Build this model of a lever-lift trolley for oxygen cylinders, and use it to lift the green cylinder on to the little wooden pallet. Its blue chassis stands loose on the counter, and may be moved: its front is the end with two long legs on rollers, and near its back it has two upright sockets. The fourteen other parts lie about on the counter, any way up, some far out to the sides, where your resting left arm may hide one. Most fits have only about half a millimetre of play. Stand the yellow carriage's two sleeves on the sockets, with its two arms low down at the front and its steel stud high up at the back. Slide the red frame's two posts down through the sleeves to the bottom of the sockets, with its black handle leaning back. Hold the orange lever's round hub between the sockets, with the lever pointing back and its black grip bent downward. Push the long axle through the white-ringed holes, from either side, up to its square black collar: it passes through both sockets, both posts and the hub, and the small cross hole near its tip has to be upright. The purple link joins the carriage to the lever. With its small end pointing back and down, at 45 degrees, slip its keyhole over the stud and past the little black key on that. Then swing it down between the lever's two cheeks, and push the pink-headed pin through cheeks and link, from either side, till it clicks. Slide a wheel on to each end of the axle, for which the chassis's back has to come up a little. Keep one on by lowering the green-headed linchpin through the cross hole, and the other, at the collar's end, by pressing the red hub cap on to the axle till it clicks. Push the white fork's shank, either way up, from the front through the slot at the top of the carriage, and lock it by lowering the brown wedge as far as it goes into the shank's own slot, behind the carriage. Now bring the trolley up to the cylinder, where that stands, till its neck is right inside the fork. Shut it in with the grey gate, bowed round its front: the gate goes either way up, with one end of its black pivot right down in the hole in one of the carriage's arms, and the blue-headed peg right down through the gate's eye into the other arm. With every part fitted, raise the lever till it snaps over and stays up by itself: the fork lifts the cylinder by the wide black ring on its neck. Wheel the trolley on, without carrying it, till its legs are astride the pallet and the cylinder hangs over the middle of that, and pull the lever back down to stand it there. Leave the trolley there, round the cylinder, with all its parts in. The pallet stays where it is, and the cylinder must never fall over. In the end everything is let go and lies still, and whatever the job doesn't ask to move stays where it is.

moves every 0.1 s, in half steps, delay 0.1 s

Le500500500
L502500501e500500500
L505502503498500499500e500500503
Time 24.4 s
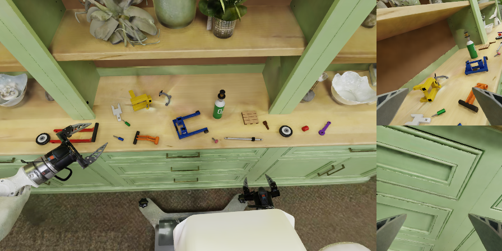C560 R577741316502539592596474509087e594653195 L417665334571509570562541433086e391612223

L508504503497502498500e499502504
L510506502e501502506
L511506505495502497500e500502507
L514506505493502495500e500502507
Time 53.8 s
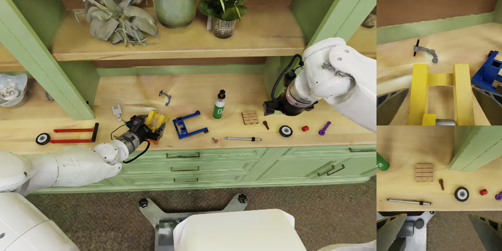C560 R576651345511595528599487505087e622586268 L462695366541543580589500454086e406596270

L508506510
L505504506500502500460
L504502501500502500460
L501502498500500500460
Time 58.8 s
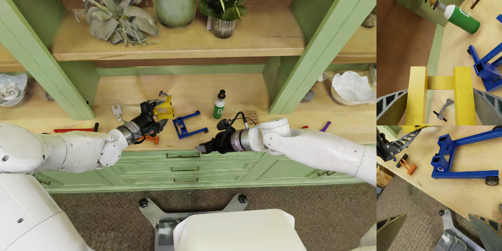C560 R511690332433571521569550553087e620607273 L475677368563527573511590457071e417585278

L508494496521518522490
L508494496524518522490
L511492495524518522490
L509496494521518522490
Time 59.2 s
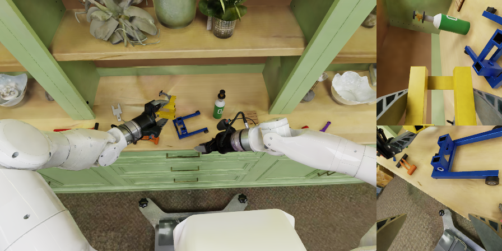C560 R511690332433571521569550552087e620607273 L477675368568526569493595471071e419585280

L507496493521518522490
L507492497524518522490
L508494496524518522490
L509496494524518522490
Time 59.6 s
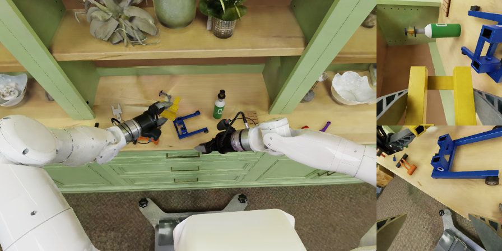C560 R511690332433571521569550552087e620607273 L480674366573526564473596492071e422584282

L509498494522518520490
L509498494522518520490
L507500493521518522490
L507502493521520522490
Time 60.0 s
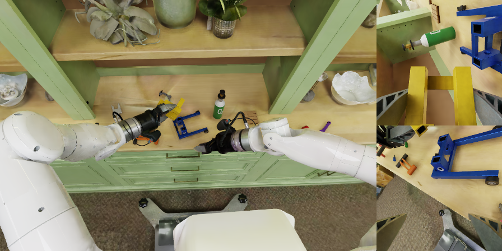C560 R511690332433571521569550552087e620607273 L482674365577527559459591512071e424584284

L508496496524520522490e508498506
L508498496524520522490e508498503
L509498494522518520490
L511498495523518519490
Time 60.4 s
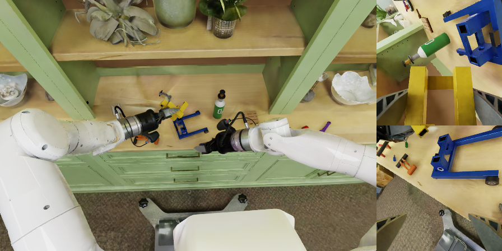C560 R511690332433571521569550552087e620607273 L485674364580529553449579533071e427583285

L509500494522520520490
L508502496522520520490
L507500493524520522490
L506500495524520522490
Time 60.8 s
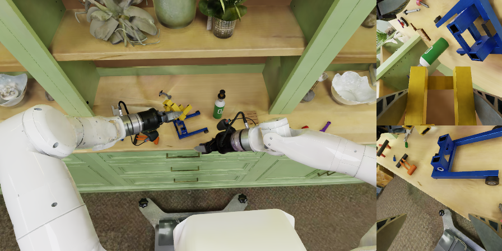C560 R511690332433571521569550552087e620607273 L487674363582532547445564554071e431582287

L506500495522520520490
L508500496522520520490
L508502496522520520490
L505502496524520522490
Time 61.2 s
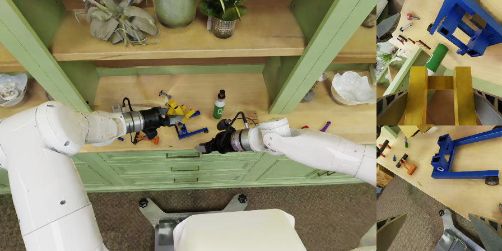C560 R511690332433571521569550552087e620607273 L489674362584536541446548569071e434581288

L504502498524520522490
L504500498522520520490
L504500498522520520490
L504502498522520520490
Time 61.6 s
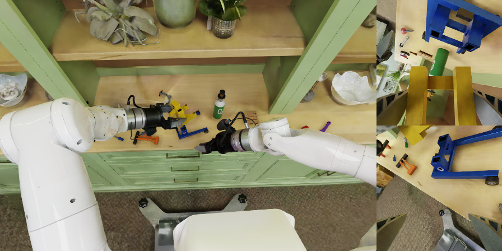C560 R511690332433571521569550552087e620607273 L491674361584541535452525584071e440580290

L504502498522520520490
L503506500524520522490
L501508498524520522490
L498518499512512514490
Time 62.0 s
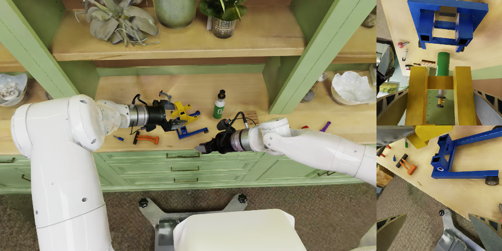C560 R511690332433571521569550552087e620607273 L493675361583547531464503593071e445579291

L496522499503504507490
L494524498e487516501
L496520499e483514500
L500510503
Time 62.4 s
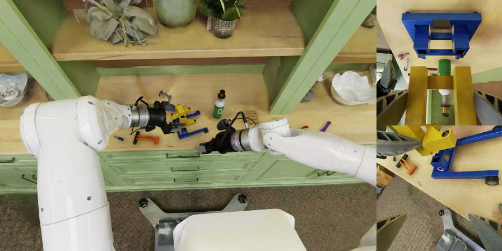C560 R511690332433571521569550552087e620607273 L492679361582549530465501594071e445581292

L502510501
L502512501
L503512500
L503508500
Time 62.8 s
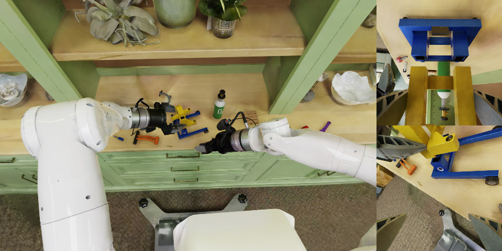C560 R511690332433571521569550552087e620607273 L493681361582549530465501594071e444582292

Le491504499
Le491502499
L500496503
hold
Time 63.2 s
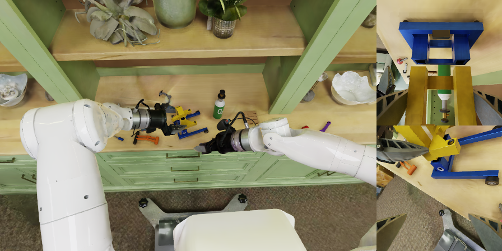C560 R511690332433571521569550552087e620607273 L493682361582549530465501594071e443584292

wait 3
L501502498
L501506498500502500490
L501510498
L501512498
L501510498
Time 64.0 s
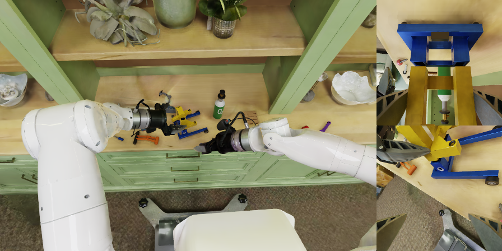C560 R511690332433571521569550552087e620607273 L493683361582549530466501594071e443584292

L501508498e485506497
Le485504497
hold
hold
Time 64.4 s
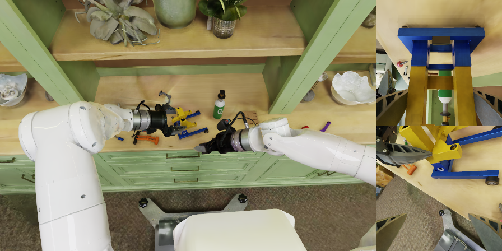C560 R511690332433571521569550552087e620607273 L493684361582549529466501594071e442585292

hold
L500500500500500500514
L500500500500500500508
L500500500500500500506
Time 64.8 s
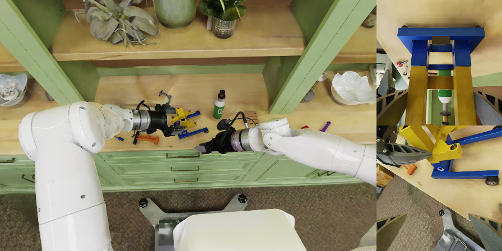C560 R511690332433571521569550552087e620607273 L493684361582549529466501594075e441586292

hold
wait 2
L488494496
L479488492
L482490495
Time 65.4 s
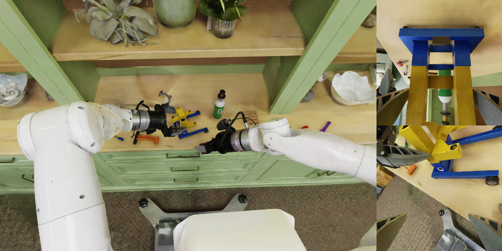C560 R511690332433571521569550552087e620607273 L492683360582548529466501594079e441585292

L482494495
L480494493
L477492494e476492488
L480494493e474492489
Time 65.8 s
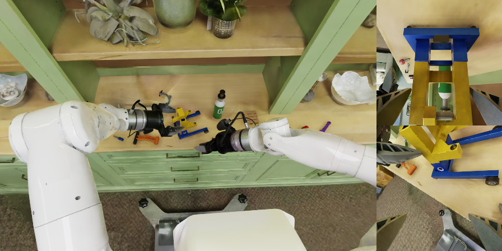C560 R511690332433571521569550552087e620607273 L489682359582549529466501594079e439584291

L487488498
L490488498
L491490496
L495496497
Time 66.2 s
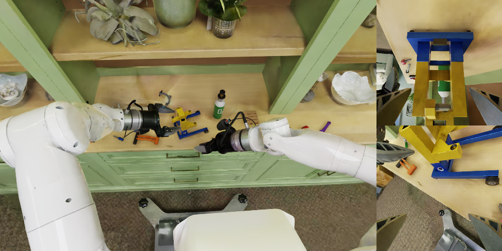C560 R511690332433571521569550552087e620607273 L486680359582549530466501594079e435583289

L495500497
L497500498e491500496
L497500498
L500496503
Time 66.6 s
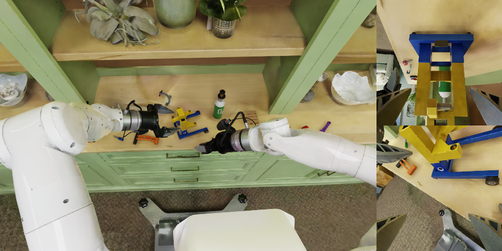C560 R511690332433571521569550552087e620607273 L486681358582549529466501594079e434582289

hold
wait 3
L472502498498502513508
L443504494496506527508
L425504496495506535505
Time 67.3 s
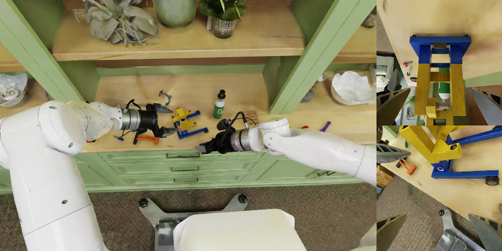C560 R511690332433571521569550552087e620607273 L483681358580554528467500594084e435580288

L420506496494506537500
L420506496495506535500
L419506497495506535500
L419506494494506537500
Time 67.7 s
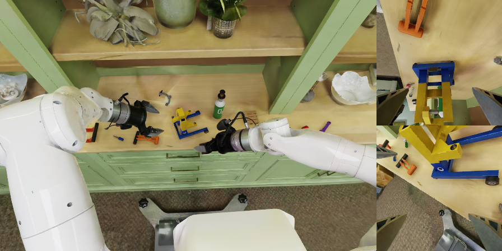C560 R511690332433571521569550552087e620607273 L468682357565573522472497596086e439573287

L420504496494506537500
L419506494494506537500
L419506494494506537500
L419504494494504537500
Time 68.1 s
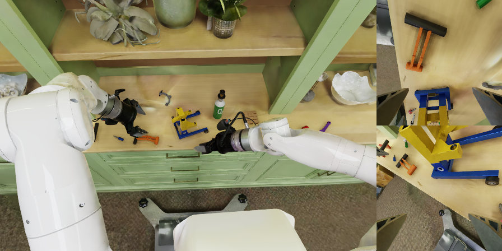C560 R511690332433571521569550552087e620607273 L453684355545588515477495597086e445570288

L419502497495506535500
L417502496495506535500
L416506495494506537500
L418508492494506537500
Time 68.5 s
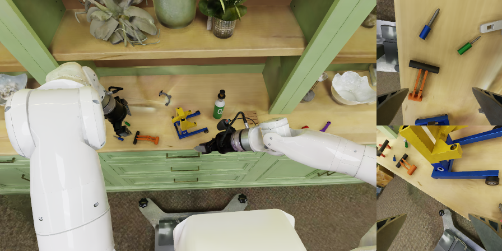C560 R511690332433571521569550552087e620607273 L435685354519598509483494598086e451569289

L419506494494506537500
L449504496495502521500
L449504496495502521500
L428504491494504530500
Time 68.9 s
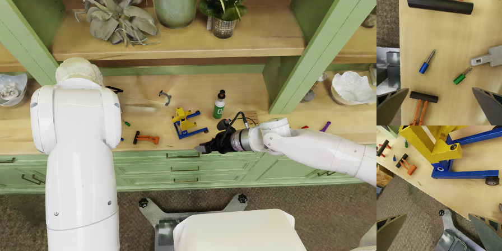C560 R511690332433571521569550552087e620607273 L424686354501600505487495599086e456571290

L449502496497504522500
L449502496496504524500
L429504494494504533500
L450504495497504522500
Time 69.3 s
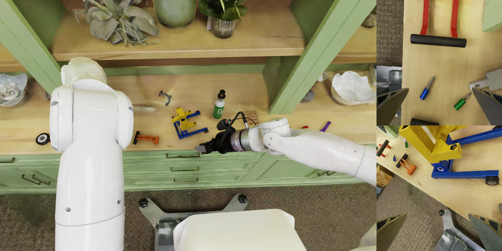C560 R511690332433571521569550552087e620607273 L414687353485599502491496599086e459574292

L450504495495504521500
L430504492494504530500
L447504495495502521500
L455504495496504519500
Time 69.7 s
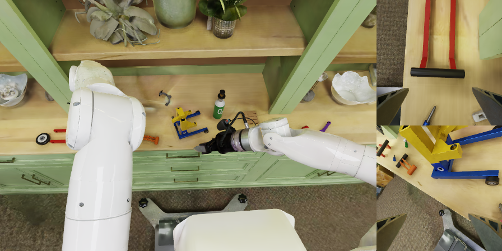C560 R511690332433571521569550552087e620607273 L403689352469595500494498600086e462578293

L446502497497504522500
L449506493495502521500
L463502496497502515500
L472504498498502510500
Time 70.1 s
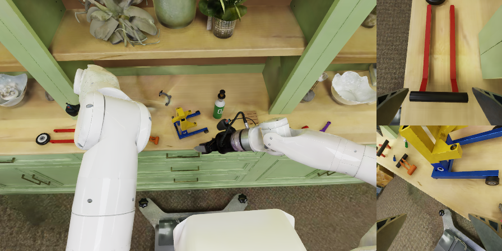C560 R511690332433571521569550552087e620607273 L395690351457590498496500600086e464583295

L474508499499502509500
L475510497498500506500
L476506496498500506500
L478504497
